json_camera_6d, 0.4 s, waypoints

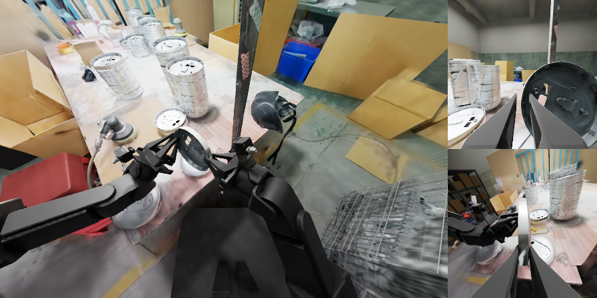R -36 26 325, -79 -41 46, 62 -51 60, 16. L -147 -31 369, 60 -79 13, 77 54 -34, 21. Base. Camera 461, -1 -51 -86
{"right": {"position": [-0.036, 0.026, 0.325], "rotation": [0.014, -0.757, -0.653, 0.619, -0.507, 0.600], "gripper": 0.016}, "left": {"position": [-0.147, -0.031, 0.369], "rotation": [-0.200, -0.301, -0.932, 0.773, 0.537, -0.339], "gripper": 0.021}, "base": [0.000, 0.000, 0.000]}

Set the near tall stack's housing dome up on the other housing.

{"right": {"position": [-0.036, 0.026, 0.325], "rotation": [0.014, -0.757, -0.653, 0.619, -0.507, 0.600], "gripper": 0.008}, "left": {"position": [-0.147, -0.030, 0.365], "rotation": [-0.219, -0.284, -0.934, 0.772, 0.535, -0.343], "gripper": 0.024}, "base": [0.000, 0.000, 0.000]}
